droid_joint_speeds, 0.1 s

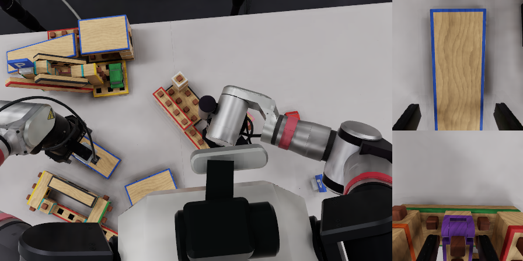R joints -44 -26 59 -88 -32 80 119, 256 -66 46, 0 0 -100, -58 82 0, 43. L joints -43 60 -62 -73 -93 -52 26, 261 322 36, -15 -21 -97, -79 62 -1, 83. Camera 82 21 1224, 15 -2 -99, -10 -100 0

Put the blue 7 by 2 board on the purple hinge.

[-0.05, -0.13, -0.08, -0.46, -0.10, 0.37, 0.13, 0.50, 0.01, -0.13, -0.02, 0.17, 0.00, 0.04, 0.08, 0.05]
